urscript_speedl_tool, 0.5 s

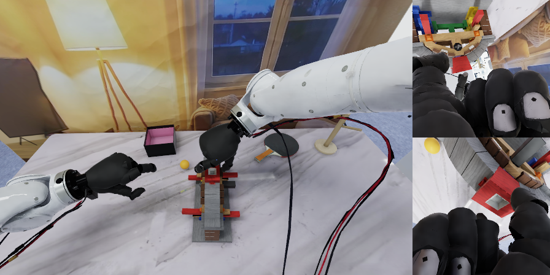R 12 407 310, 1 100 0, 100 -1 -3, 48, tips -66 -102 192, -54 -162 206, -50 -116 104, -25 -109 113, -14 -106 107. L -173 417 274, 72 68 10, 47 -59 65, 48, tips -30 109 212, -16 159 215, -23 116 122, -2 109 119, 11 106 112. Camera 619, -1 69 72, 100 2 0

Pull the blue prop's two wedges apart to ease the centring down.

speedl(in_tool([-0.019, 0.023, -0.043, 0.12, -0.10, 0.40]), a=5) # right
rq_move(118) # right
set_thumb([0.000, 0.000, 0.000]) # right
set_index([0.000, 0.000, 0.000]) # right
set_middle([0.000, 0.000, 0.000]) # right
set_ring([0.000, 0.000, 0.000]) # right
set_little([0.000, 0.000, 0.000]) # right
speedl(in_tool([-0.004, -0.024, 0.048, -0.04, -0.21, -0.36]), a=5) # left
rq_move(121) # left
set_thumb([0.000, 0.000, 0.000]) # left
set_index([0.000, 0.000, 0.000]) # left
set_middle([0.000, 0.000, 0.000]) # left
set_ring([0.000, 0.000, 0.000]) # left
set_little([0.000, 0.000, 0.000]) # left
